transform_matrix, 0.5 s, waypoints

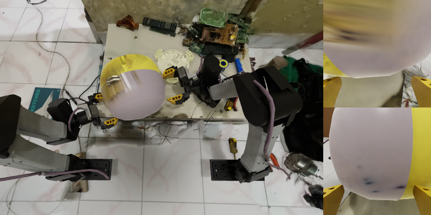R 325 -23 102, -26 97 0, 97 26 1, 94. L 251 210 57, 41 -90 -15, -91 -40 -10, 94. Camera 91 -4 644, 27 0 -96, 0 -100 0
right matrix: -0.013 0.967 -0.255 0.325 0.001 0.255 0.967 -0.023 1.000 0.012 -0.005 0.102; gripper: 0.094
left matrix: -0.034 -0.912 0.409 0.251 -0.178 -0.397 -0.900 0.210 0.983 -0.103 -0.149 0.057; gripper: 0.094

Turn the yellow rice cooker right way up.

right matrix: -0.020 0.967 -0.255 0.325 -0.001 0.255 0.967 -0.023 1.000 0.020 -0.004 0.105
left matrix: -0.017 -0.908 0.419 0.252 -0.185 -0.409 -0.894 0.211 0.983 -0.092 -0.161 0.055
